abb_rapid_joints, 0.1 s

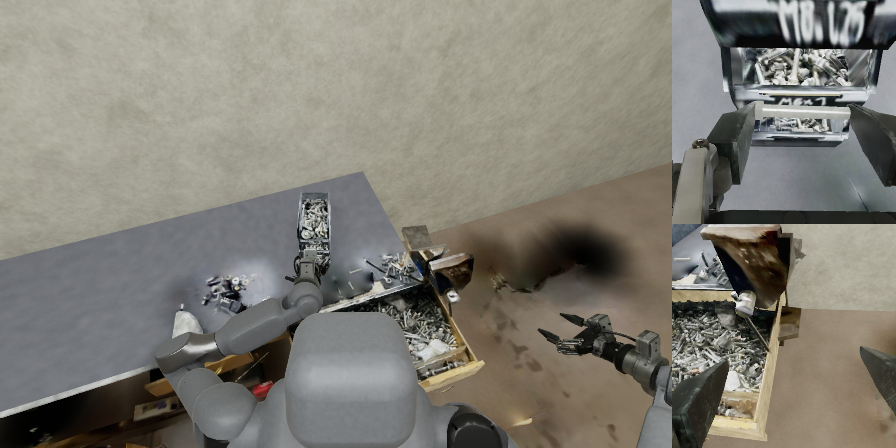R joints -125 39 110 93 42 -22 -75, 305 -561 225, 70 43 -57, 52 -85 -2, 88. L joints 18 -52 32 -117 -84 24 -74, 578 115 122, 84 1 -54, 1 -100 0, 60. Camera -95 11 1166, 62 2 -79, 2 -100 -1
T_ROB_R: MoveAbsJ [-125.3,39.2,110.0,93.2,41.7,-22.3,-75.2], vmax, fine, tool0;
T_ROB_R: g_MoveTo 88.2;
T_ROB_L: MoveAbsJ [17.9,-51.9,31.6,-116.9,-84.5,23.6,-73.9], vmax, fine, tool0;
T_ROB_L: g_MoveTo 59.8;

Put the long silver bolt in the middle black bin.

T_ROB_L: MoveAbsJ [17.7,-52.0,31.5,-117.0,-84.4,23.6,-74.0], vmax, fine, tool0;
T_ROB_L: g_MoveTo 18.4;
